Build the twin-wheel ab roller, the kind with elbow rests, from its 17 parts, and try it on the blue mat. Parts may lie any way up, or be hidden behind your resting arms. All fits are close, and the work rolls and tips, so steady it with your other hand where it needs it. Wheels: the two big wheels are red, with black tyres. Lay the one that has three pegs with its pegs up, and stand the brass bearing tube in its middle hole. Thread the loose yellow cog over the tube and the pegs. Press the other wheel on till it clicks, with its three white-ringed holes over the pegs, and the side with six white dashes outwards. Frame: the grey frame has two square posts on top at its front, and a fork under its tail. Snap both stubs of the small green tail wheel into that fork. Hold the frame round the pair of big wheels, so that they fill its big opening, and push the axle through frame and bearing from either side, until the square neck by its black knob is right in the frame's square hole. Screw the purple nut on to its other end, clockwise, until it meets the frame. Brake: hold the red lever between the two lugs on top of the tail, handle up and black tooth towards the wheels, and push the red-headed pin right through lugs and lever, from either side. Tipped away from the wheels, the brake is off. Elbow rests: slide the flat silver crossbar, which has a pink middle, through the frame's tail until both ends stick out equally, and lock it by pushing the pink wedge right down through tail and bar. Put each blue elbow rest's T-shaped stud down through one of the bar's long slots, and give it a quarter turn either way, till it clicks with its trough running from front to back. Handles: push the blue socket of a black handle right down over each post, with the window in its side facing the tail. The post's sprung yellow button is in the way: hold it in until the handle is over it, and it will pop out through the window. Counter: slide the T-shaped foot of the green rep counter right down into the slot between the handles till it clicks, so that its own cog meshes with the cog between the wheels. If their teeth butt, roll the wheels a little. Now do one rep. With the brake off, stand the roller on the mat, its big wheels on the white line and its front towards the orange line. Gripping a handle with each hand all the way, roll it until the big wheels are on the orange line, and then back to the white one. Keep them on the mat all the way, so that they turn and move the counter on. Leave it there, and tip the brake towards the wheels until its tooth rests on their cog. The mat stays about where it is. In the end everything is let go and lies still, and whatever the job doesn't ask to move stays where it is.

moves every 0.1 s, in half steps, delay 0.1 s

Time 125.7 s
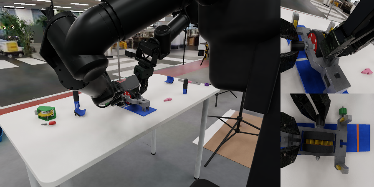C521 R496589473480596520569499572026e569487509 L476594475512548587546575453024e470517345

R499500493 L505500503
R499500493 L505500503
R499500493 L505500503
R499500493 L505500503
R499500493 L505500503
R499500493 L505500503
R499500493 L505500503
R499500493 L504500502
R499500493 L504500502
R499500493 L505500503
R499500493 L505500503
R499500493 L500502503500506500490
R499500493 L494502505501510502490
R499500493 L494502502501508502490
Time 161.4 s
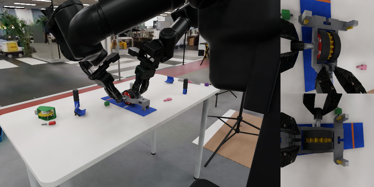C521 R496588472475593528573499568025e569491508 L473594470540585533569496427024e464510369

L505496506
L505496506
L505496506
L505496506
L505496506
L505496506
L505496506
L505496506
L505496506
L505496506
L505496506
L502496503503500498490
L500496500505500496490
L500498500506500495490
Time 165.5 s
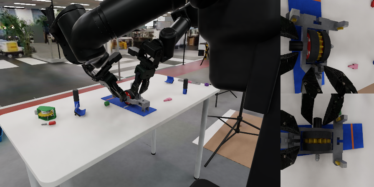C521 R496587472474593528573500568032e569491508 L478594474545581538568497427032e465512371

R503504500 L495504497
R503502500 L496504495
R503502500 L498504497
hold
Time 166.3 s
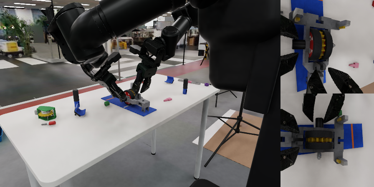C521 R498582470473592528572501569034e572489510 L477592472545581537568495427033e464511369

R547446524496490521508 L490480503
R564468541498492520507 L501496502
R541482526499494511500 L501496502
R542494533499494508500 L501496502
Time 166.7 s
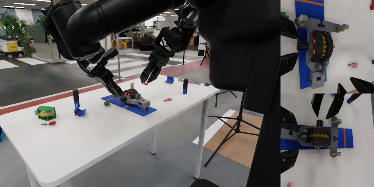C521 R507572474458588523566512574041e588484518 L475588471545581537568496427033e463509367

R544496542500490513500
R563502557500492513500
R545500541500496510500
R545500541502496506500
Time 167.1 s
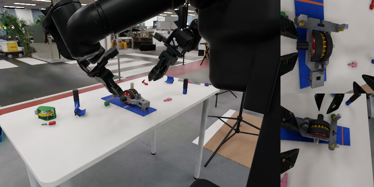C521 R515571481449584520559517579042e606481521 L475588471545581537568496427033e463509367

R546498542503490510500
R558500556503492510500e634498482
R546502542502496506500
R544500542502498506500
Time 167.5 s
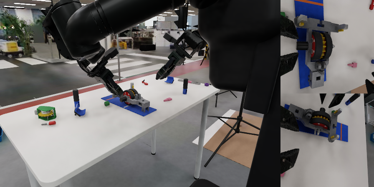C521 R524571489442580518552519583042e626480519 L475588471545581537568496427033e463509367

R549498543502492506500
R558498556502492506500
R539496546504498505500
R539498548505500503500
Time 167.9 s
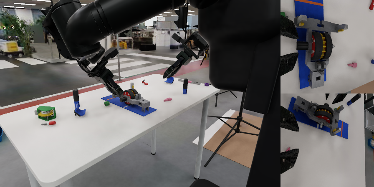C521 R533571497438577515545520587042e645480512 L475588471545581538568496427033e463509367

R546496545504492502500
R559498561504494502500
R537492550505498503500
R537494547506498501500
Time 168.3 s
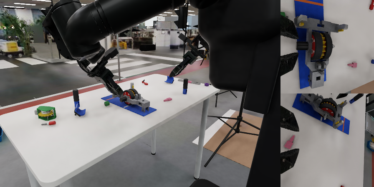C521 R543572505437576513540518590042e659482503 L475588471545581538568496427033e463509367

R543494548504492499500
R553496563506496498500
R537494550506498501500
R538496544504498499500e520488477
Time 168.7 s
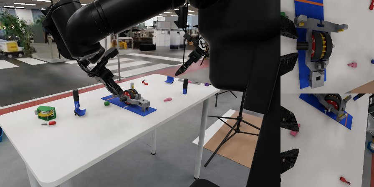C521 R551571513437576512535515592042e667483495 L475588471545581538568496427033e463509367

R550498547503496495500e518482481
R561502554505496491500
R541500542503498495500
R541498542502498493500
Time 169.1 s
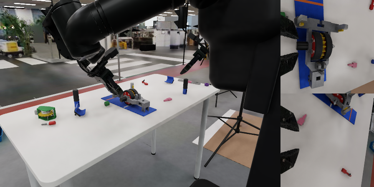C521 R560571521439578511532512594042e670481491 L475588471545581538568496427033e463509367

R550500547503496490500
R556498558504498489500
R540498540502500493500
R540498540501500492500
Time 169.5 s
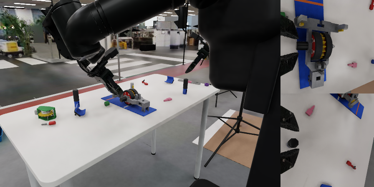C521 R569572530444582510530509595042e672481489 L475588471545581538568496427033e463509367

R550502547501500489500
R556500558503500485500
R538498539501500489500e496484508
R536498538500500490500e492484512
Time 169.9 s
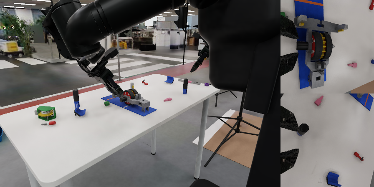C521 R579572538451586510530506595042e671480489 L475588471545581538568496427033e463509367

R546504542499502486500
R556504555499504483500
R536500538500500490500
R536500538498502488500
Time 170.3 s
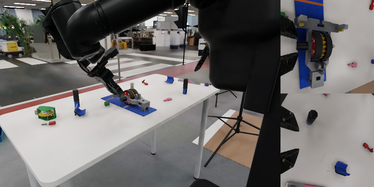C521 R588573546459591510531504595042e669478492 L475588471545581538568496427033e463509367

R546504542498506484500
R552504553499508483500
R536504535498504488500
R536506535496506488500
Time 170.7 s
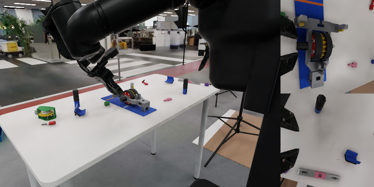C521 R597574554469595509535502594042e666477496 L475588471545581538568496427033e463509367

R545512544495508484500
R552512553495510481500
R534508537496508488500
R532520533496510488500
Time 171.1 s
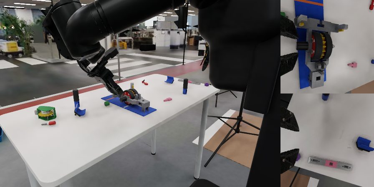C521 R606576562480598507540502591042e661477501 L475588471545581538568496427033e463509367

R540534537495514484500
R543538538493514482500
R531528526494510487500
R520530515495508491500
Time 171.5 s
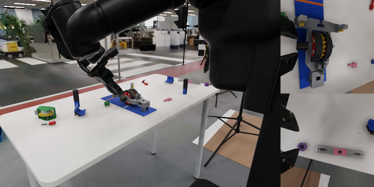C521 R614581569490599505549501587042e654478507 L475588471545581538568496427033e463509367

R511534507497508492500
R509534505497508492500
R507528505497506492500
R505522503498504494500
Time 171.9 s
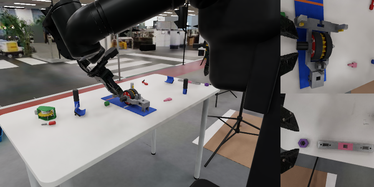C521 R616587571496600502554500584042e649480511 L475588471545581538568496427033e463509367

R504518502498504497500
R507516502
R505516503498504497500
R504516502498504497500
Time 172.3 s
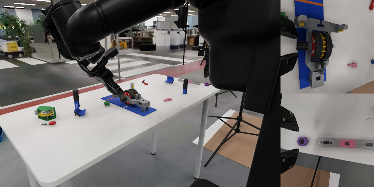C521 R617591572498600501556500583042e645481512 L475588471545581538568496427033e463509367

R501514502499502496500
R503508500
R502504499e502510499
Re503510498
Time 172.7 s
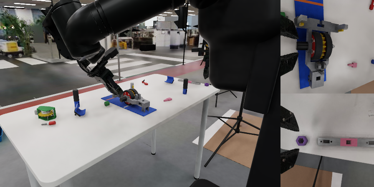C521 R617593573501600501557499582042e643482514 L475588471545581538568496427033e463509367

hold
hold
hold
hold
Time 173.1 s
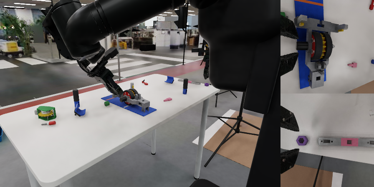C521 R618593572501600500557499582042e643483513 L475588471545581538568496427033e463509367

hold
hold
hold
hold
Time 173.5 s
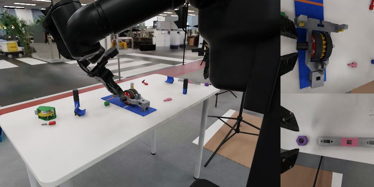C521 R618593572500600501557499582042e643483513 L475588471545581538568496427033e463509367

R502516499
R503530500
R506534501
R504522499
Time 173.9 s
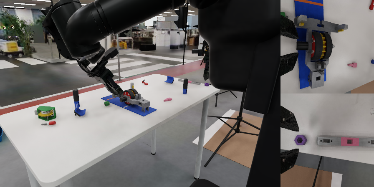C521 R618596573500600501557499582042e642484514 L475588471545581538568496427033e463509367

R502518499
R500518500
R500520497
R502518499
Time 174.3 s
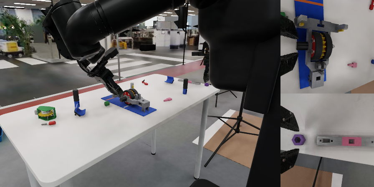C521 R618600573500600501557499582042e641486514 L475588471545581538568496427033e463509367

R500518500
R499518498
R499512498
R502506499500500500460
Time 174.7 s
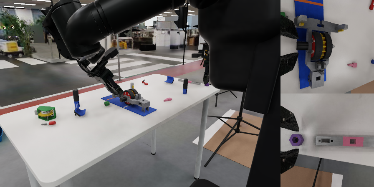C521 R618603573500600501557499582042e640487514 L475588471545581538568496427033e463509367

R500502500500500500460
R500502500500502500468
R502502499500502500474
R502502499500500500474
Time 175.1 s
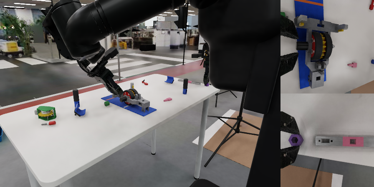C521 R618603573500600501557499582027e640487514 L475588471545581538568496427033e463509367

R502502499500500500474
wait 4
R500474500500498500490 L503498498507498515500
R500446500498494501490 L508496494512496528500
R491436505499480506490 L522496485514498530500
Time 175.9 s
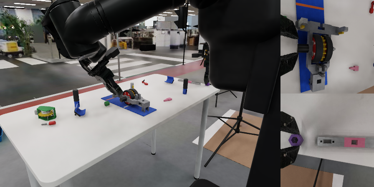C521 R619600572501600500556500583027e641486514 L473587471537583542570504429033e463509364

R484442505499468508490 L525498483514498530500
R478450502497464510490 L523498481514496530500
R476452502497464510490 L525498483514498530500
R473456501499462508490 L525498483512498531500
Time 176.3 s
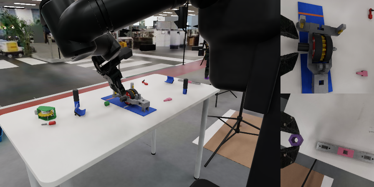C521 R616589572496600497536504593027e647482512 L475586470515584552569529433033e463508355

R470458501500462510490 L525500483512496531500
R466460502499464511490 L529500485514498530500
R467460503500464510490 L528502483514498530500
R464462503500462510490 L527506486512496528500
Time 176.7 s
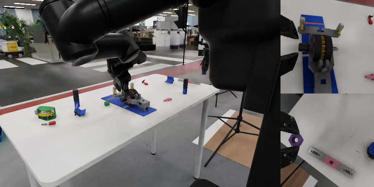C521 R610581572491599494508506599027e650480510 L477584468492579561561552440033e465510352

R461462503502462512490 L530510489512496528500
R461464506502464512490 L524518501511498527500
R463464504502464512490 L517528509510498525500
R460466504504464512490 L509522505506500513500
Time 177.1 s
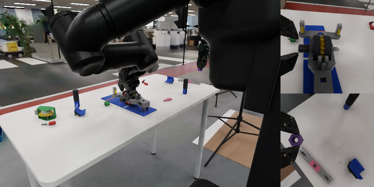C521 R602575572486599491480506598027e651479509 L479584468473568568549571449033e468516354

R456468499504464512490 L512518496
R455472495504464512490 L500506497
R455474495506464513490 L502504499
R453476489504464515490 L502504499
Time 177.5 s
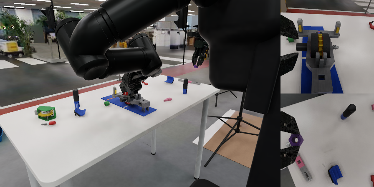C521 R594569571481598489454501589027e651479509 L480587468471566569546573450033e469519355

R454478488504464512490
R453480486506464513490
R452482485506464513490
R455484485506466513490
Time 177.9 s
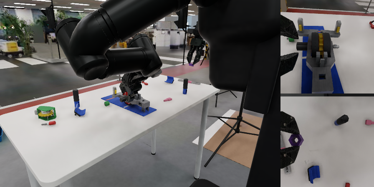C521 R585566567475596486432493573027e650479510 L480587468471566569547573450033e469519355

R452486482507464515490
R454488481508464514490
R455490479508466514490
R454490478507466515490
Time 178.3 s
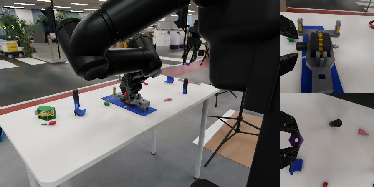C521 R576563563470594484416483552027e647480512 L480587468471566569547573450033e469519355

R456492476508464514490
R456494476510464515490
R454492475508466517490e481518508
R457494475510466515490e481520508
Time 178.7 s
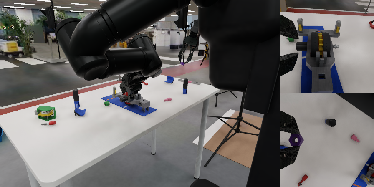C521 R568562557465592481408471527027e643481514 L480587468471566569547573450033e469519355

R453496473510466515490
R454496471510466515490 Le506508495
R452494472509466518490 Le506508495
R455494472511466517490
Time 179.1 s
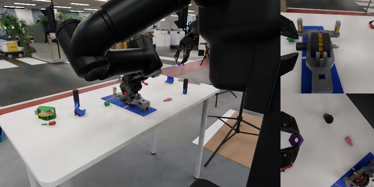C521 R559561552461589478408460501027e639483515 L480587468471566569546573450033e470519355

R456494474511468517490
R454492471512468518490 L497496502
R455494472512468518490 L497498502
R454492468512466518490
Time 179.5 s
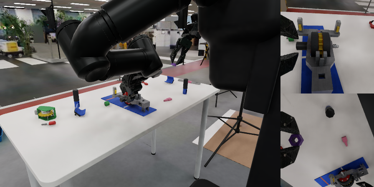C521 R551561546456587476416451476027e634485517 L480587468471566569547573450033e470520355

R452494469512466518490
R453492466512468518490
R453492466512468518490
R454494465515466519490
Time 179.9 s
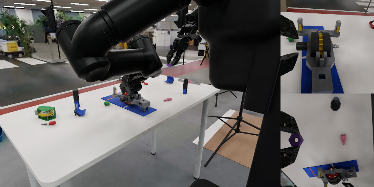C521 R543561540452583473431445453027e631486518 L480587468471566569547573450033e470520355

R453494463515468519490
R453494461513468520490
R456494464515468522490
R457496462516468520490
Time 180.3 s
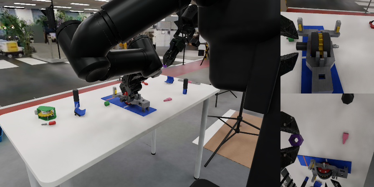C521 R535561534447580471452444433027e629487518 L480587468471566569547573450033e470520355

R459496461516468520490
R460498460516470520490
R462498461516470520490
R463500460516470520490
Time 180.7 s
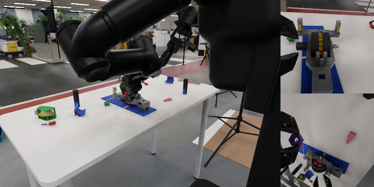C521 R527561527443576468477448418027e630488518 L480587468471566569547573450033e470520355

R465502459518472519490
R468506457517472518490
R469504458518472519490
R469506458518472519490
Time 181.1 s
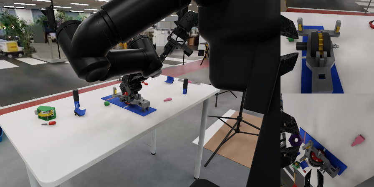C521 R519562520439572467501459409027e631489517 L480587468471566569547573450033e470520355

R471508454516472520490
R472510456517472522490
R474512452519472521490
R477514452518474519490e502526493
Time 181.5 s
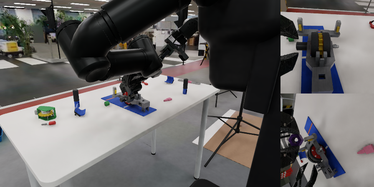C521 R513563513435567465525475407027e631492517 L480587468471566569547573450033e470520355

R477514449518474519490e502528493
R480516447517476522490
R486518447519474521490
R497526448521476519490
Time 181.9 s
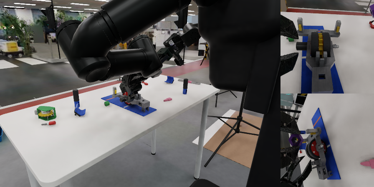C521 R508566504432563463544495411027e632496515 L480587468471566569547573450033e470520355

R497524448520476522490
R503518465509486511490
R504518473507488509490
R497512474514486514490
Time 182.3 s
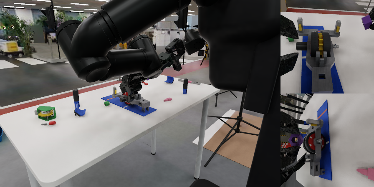C521 R508570497430559460556512418027e633499514 L480587468471566569547573450033e470520355

R499520470512488511490
R499512480505492506490
R500508484505494506490
R498508488508494507490
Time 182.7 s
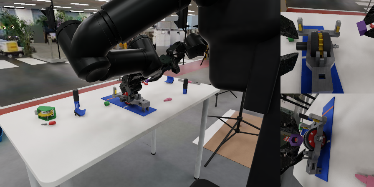C521 R507572492428557459561522424027e633501513 L480587468471566569547573450033e470520355

R500510484505492506490
R498506484505492506490
R499508486507494505490
R498506484506494508490
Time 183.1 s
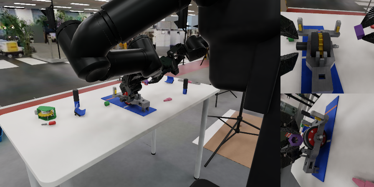C521 R507574490428556459563529428027e633502513 L480587468471566569547573450033e470520355

R499504486504496505490
R501506494
hold
hold
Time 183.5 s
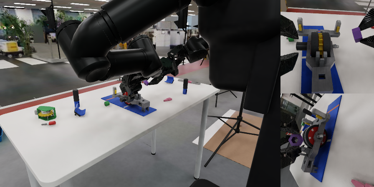C521 R507575488427555459564532430027e633503513 L480587468471566569547573450033e470520355

hold
L495510509
L492518519
L492518516500502500500
L493516513
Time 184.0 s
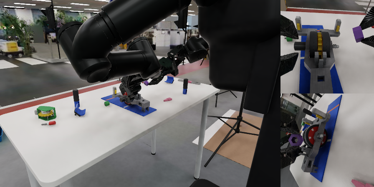C521 R507575488427555459564532430027e633503513 L479589470472566569546573449033e470521356

L490514510
L493512511
L496504508
L496504508
